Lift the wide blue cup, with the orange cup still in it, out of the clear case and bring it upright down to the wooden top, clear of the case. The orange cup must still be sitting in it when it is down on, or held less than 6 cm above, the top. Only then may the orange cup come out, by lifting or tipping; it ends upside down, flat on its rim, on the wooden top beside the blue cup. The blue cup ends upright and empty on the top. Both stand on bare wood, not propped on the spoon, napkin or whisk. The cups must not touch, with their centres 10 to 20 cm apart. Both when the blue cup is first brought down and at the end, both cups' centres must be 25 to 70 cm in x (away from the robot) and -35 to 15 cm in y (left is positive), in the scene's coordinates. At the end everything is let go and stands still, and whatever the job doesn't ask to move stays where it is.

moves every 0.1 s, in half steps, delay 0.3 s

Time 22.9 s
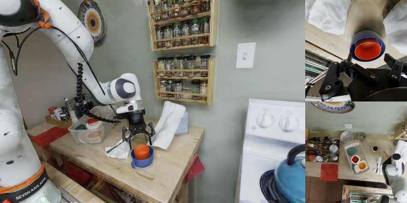C521 R476613386509590458598500521088e405469359

R507524505
R508516503
R508512503
R510506502501498497460
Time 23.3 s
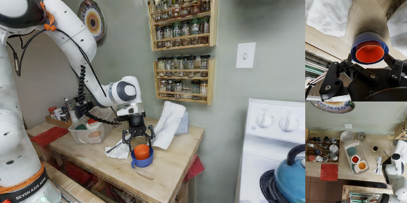C521 R475616386508590457598501520088e407470361

R510502502501498497460
R510502502501498497460
R508506498502498499460
R508508498502498499460
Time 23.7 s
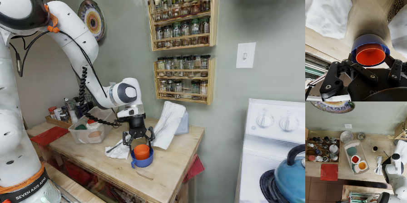C521 R475618386508590457598501520081e408471362

R508508498502498499460
R508508498502498499460
R508508498
R508508498
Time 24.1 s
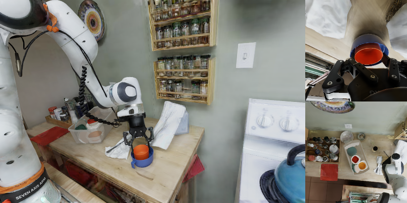C521 R475617387508590457598501520072e408471362

R506508499
R506508499
R504502498
R503496496
R502474495
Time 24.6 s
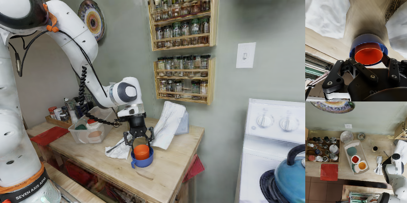C521 R476617386508590458598501520072e408471362

R503452492
R504426487503498501490
R503404480508498503490
R502402468519498506490
R498410456527500509490
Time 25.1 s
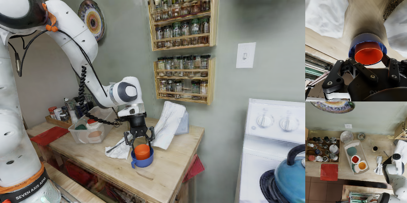C521 R477616386509591459598500520072e407470361

R493432443538500512490
R493452438547498512490
R493470441551498512490
R492482444553496511490
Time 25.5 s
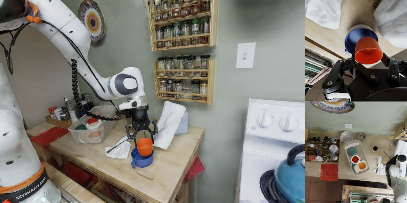C521 R481606383508594466598499520072e402467354

R493488450555496510490
R494492456555496510490
R495494460555496510490
R497496463555496510490
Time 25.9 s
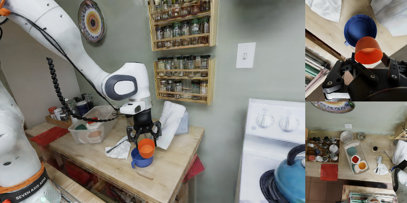C521 R483603374502599489598501519072e397465345

R499496467555496510490
R500498469555494510490
R502500472554494513490
R510498475556494512490
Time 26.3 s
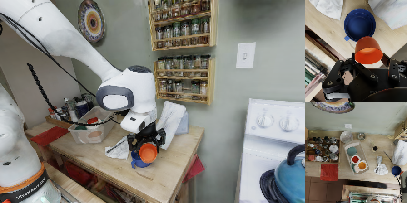C521 R485604366497599516598500518072e397465340

R515502477556494512490
R520504477556494512490
R520514478556494512490
R522524482556494512490
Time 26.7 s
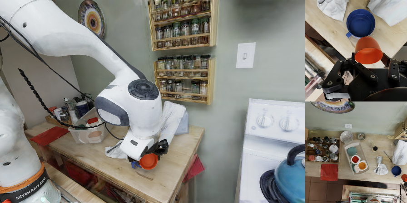C521 R485605359493591540598500518072e402466340

R523532488555494510490
R521536494550494510490
R520532499543494510490
R519520511532494506490
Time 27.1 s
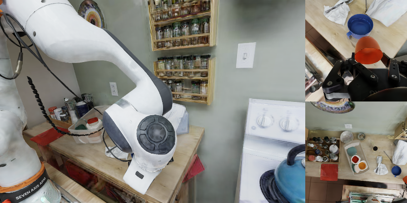C521 R486608353488578562598501519072e415471344

R519510515529496503490
R519500520528496502490
R519494520530498501490
R517492516530498501490
